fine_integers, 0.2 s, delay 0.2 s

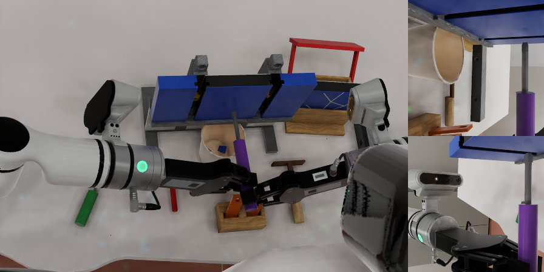R 198 -8 162, -13 92 -38, 2 -38 -93, 17. L 222 -2 163, 1 -93 -38, 2 -38 93, 17. Camera -2 201 860, 38 -20 -90, -8 -98 18
19811,-846,16177,-19578,-1008,1153,1660,22197,-164,16262,19573,247,-24,1670

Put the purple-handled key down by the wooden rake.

19990,-4079,15828,-19561,-1022,1171,0,22145,1788,17171,19540,176,19,3152
